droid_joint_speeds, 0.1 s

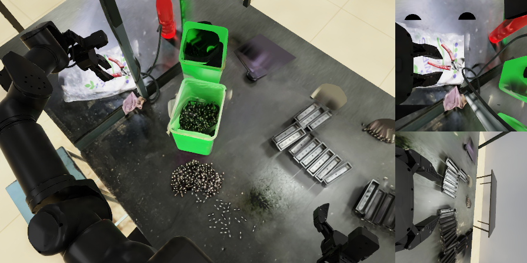R joints 3 -14 -10 -145 -32 82 -12, 483 -247 151, 81 9 -58, 12 -99 2, 108. L joints 64 101 20 -47 62 1 -52, 365 725 51, 30 -6 -95, -51 -85 -11, 44. Camera 145 39 991, 27 24 -93, 67 -74 0

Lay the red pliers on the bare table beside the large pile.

[0.00, 0.00, 0.00, 0.00, 0.00, 0.00, 0.00, 0.00, 0.57, 0.17, 0.17, 0.27, 0.38, -0.21, 0.01, 0.59]
